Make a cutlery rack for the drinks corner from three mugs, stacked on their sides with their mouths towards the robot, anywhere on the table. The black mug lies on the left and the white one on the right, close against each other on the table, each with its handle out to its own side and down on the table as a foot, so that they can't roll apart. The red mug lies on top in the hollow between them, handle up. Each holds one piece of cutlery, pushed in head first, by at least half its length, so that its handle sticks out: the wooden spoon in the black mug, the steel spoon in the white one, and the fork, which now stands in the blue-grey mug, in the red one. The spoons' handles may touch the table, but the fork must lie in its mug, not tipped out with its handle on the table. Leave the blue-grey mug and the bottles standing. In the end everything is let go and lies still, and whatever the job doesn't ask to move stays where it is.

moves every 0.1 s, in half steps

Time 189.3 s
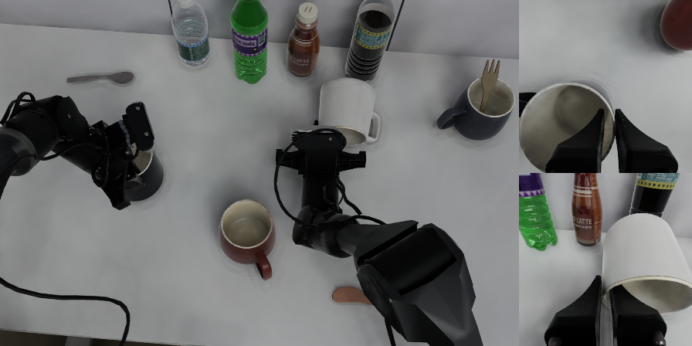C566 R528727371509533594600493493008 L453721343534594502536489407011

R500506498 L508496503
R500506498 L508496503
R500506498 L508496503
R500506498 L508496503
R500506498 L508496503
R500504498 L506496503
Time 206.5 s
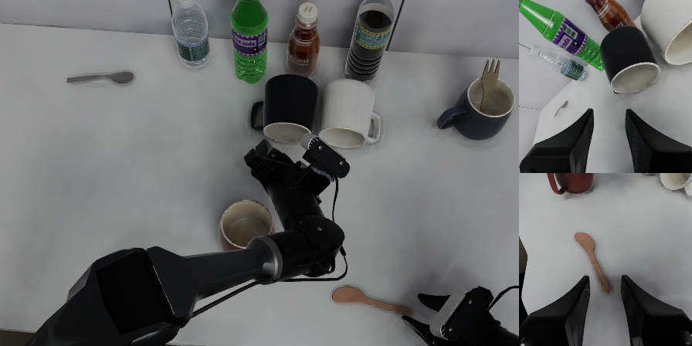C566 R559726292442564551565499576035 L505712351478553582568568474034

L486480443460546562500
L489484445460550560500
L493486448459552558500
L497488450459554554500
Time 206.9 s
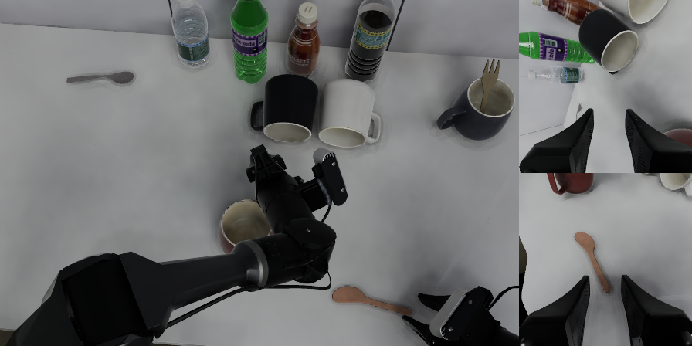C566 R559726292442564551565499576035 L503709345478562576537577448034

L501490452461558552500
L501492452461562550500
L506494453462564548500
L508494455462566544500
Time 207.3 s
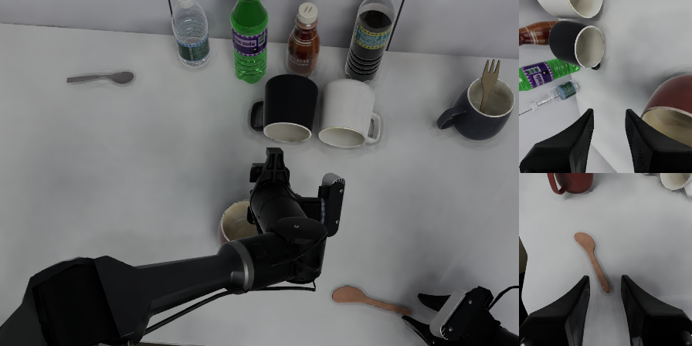C566 R559726292442564551565499576035 L502707337481573566490565425034

L512496457464568542500
L512498459464570540500
L512502463465572537500
L513504467465572537500
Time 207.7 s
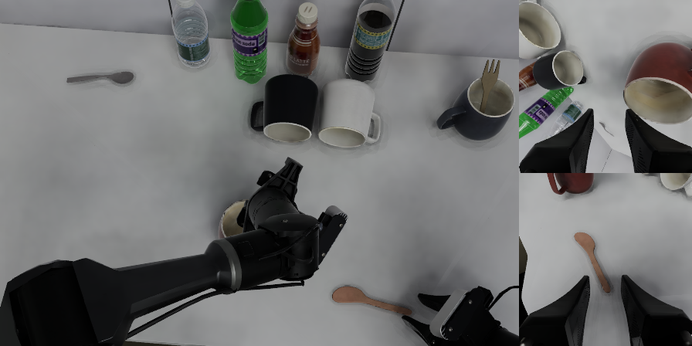C566 R559726292442564551565499576035 L502706331484580558453545424034

L514506475467574533500
L514508483469574531500
L519504492472568525500
L522504498476562520500
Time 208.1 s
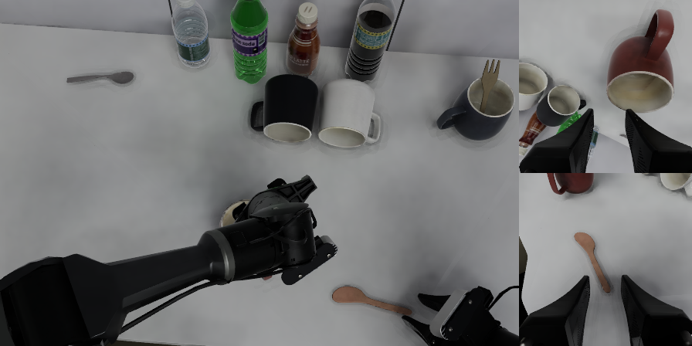C566 R559726292442564551565499576035 L503708327487588546418516446034

L520504500483548512500
L516506498487538509500
L514508499492524503500
L514506501496514498500
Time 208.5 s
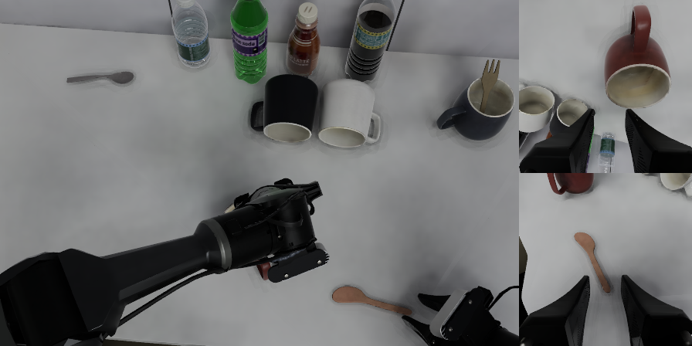C566 R559726292442564551565499576035 L503707327490591541408507461034

L512506501498506496500
L510506501
L510504501
L510504501
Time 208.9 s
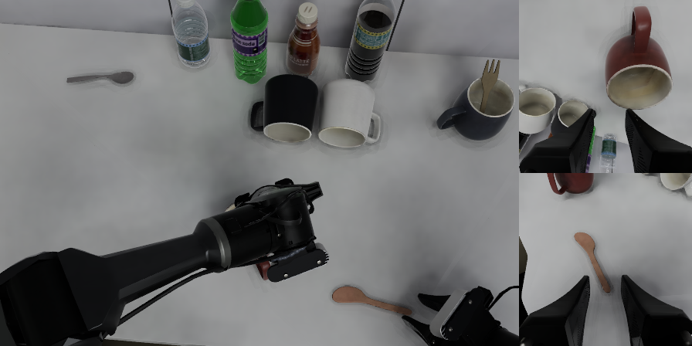C566 R559726292442564551565499576035 L504708327491591541408508462034

L510504501
L506504501
L502504500
hold
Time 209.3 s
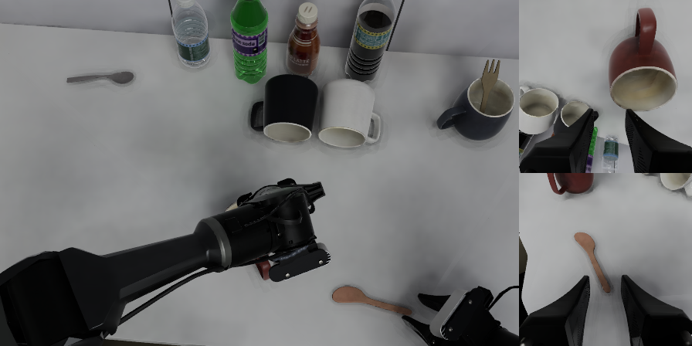C566 R559726292442564551565499576035 L505708327492591541408509463034

hold
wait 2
L500520500
L502538498
L502556498
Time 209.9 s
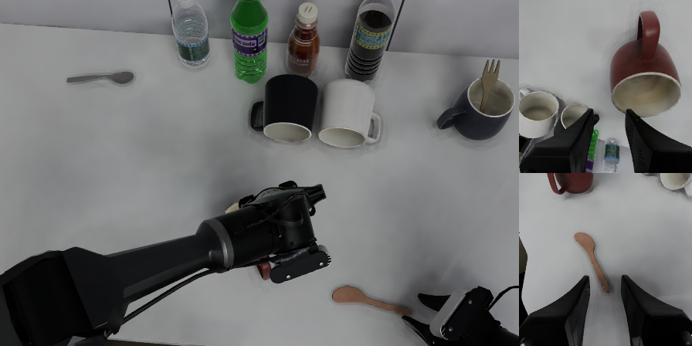C566 R559726292442564551565499576035 L506710327493591540407509463034

L500566498502500500500
L498556500
L500544502
L500522502
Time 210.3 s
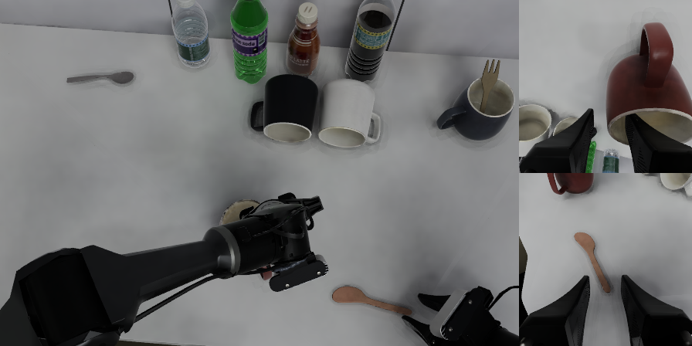C566 R559726292442564551565499576035 L506720327494591540408510463034

L498510502
L496502502
L496502500
L496502500
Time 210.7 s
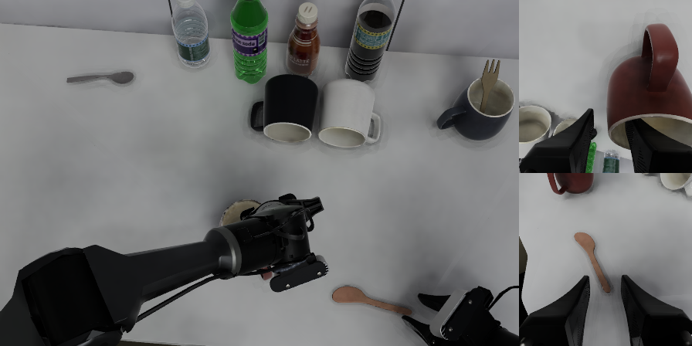C566 R559726292442564551565499576035 L506721327494591540408510463034

L496502500
hold
hold
hold
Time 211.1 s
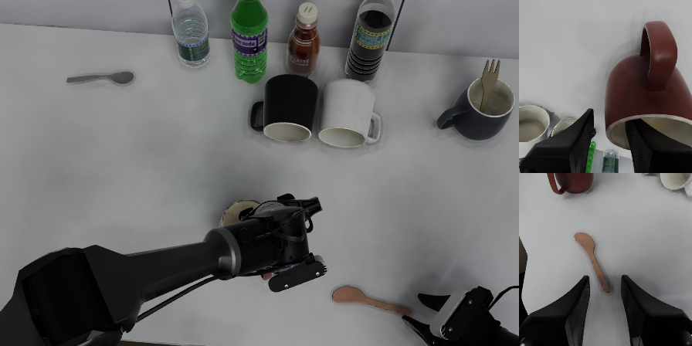C566 R559726292442564551565499576035 L505721327493591541408510463034

hold
hold
L502498498500500500465
L502498500500500500465
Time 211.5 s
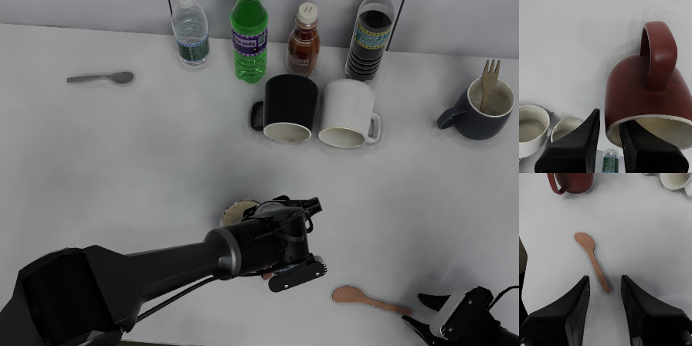C566 R559726292442564551565499576035 L505721327493591541408510463015

L500498500500500500479
L500498500500500500491
L500498500500500500491
L500498500500500500491
L510468497497500494491
L522440494495498486491
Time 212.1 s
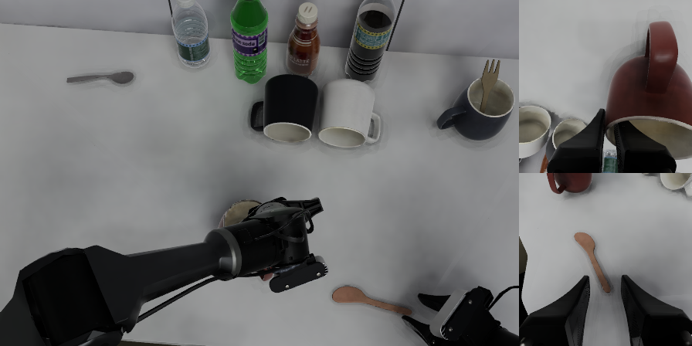C566 R559726292442564551565499576035 L506721327494591541408510463009

L565432482488494461491
L604430474482490437491
L632432475478484420491
L647432480477482412491
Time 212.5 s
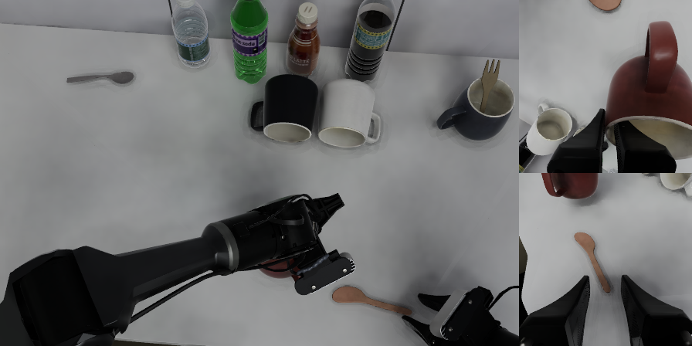C566 R559726292442564551565499576035 L517716322512594532414526456009

L644422492479476408491
L639416503479470408491
L628408520479464410491
L622404532479460410491
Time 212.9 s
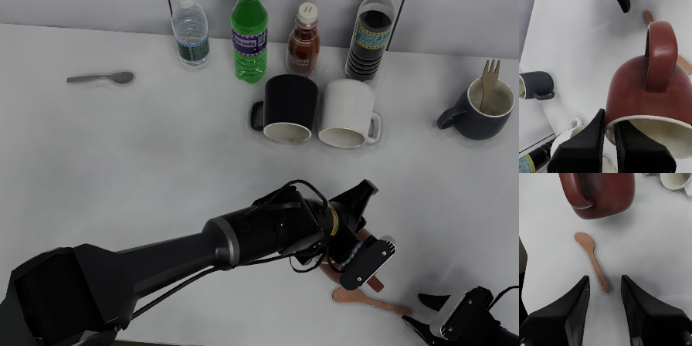C566 R559726292442564551565499576035 L539708320551582524442554439009

L607402548479456412491
L594398561479452412491
L576394577480446414491
L559390589480442414491
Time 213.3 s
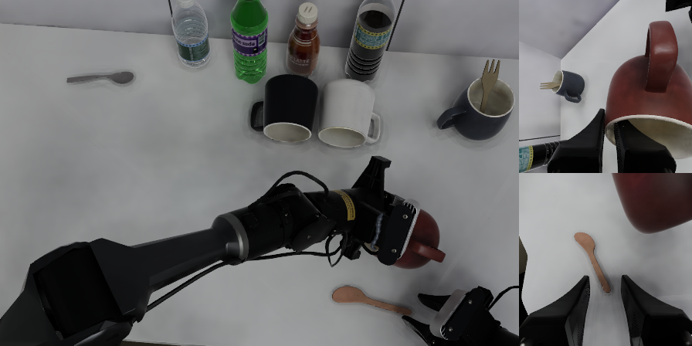C566 R559726292442564551565499576035 L552702325571564529476560424009

L538392603482438417491
L521394613482434417491
L496402621484430421491
L476408627487426425491
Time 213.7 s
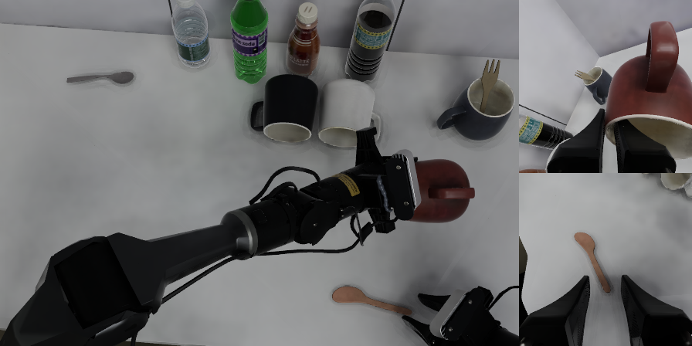C566 R559726292442564551565499576035 L556696339578542547523550417009

L452422629487422431491
L434432629488420433491
L412448625488418437491
L397458618490416441491
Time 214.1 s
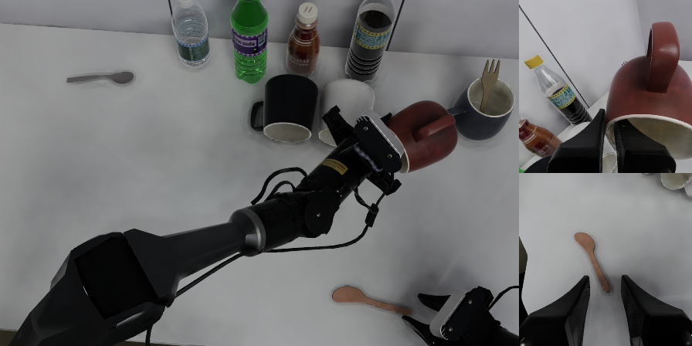C566 R559726292442564551565499576035 L547694358560527575569530434009

L380472606491412445491
L369484595491412449491
L369490575494416456491
L373494558494422462491
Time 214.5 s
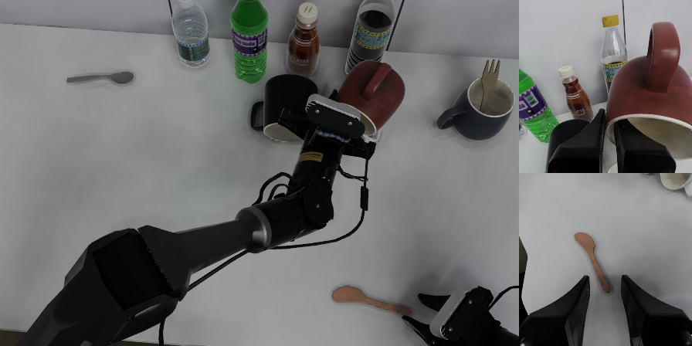C566 R559726292442564551565499576035 L529700370526525593595511470009

L395490540497438470491
L416484526500450476491
L450470519504468482491
L473460515509482485491
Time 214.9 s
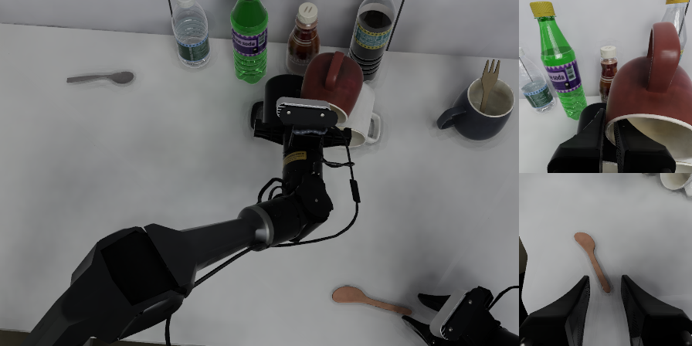C566 R559726292442564551565499576035 L517705373506528596600504493009

L485454511509490487491
L489452511511492489491
L489452511511492491491
L491452511509492491491
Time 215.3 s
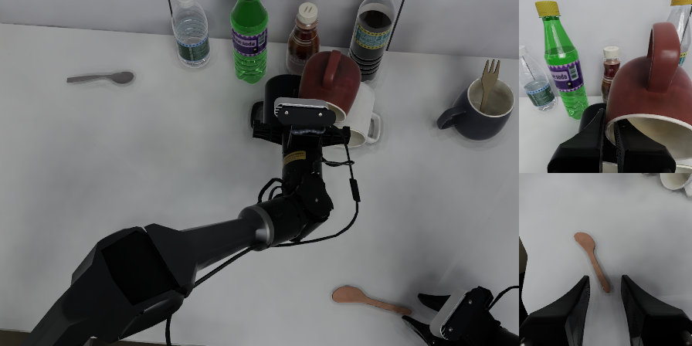C566 R559726292442564551565499576035 L517704373504527596600503495009

L493456511509494491491
L495464509507496493491
L496476504504498496491
L498486502
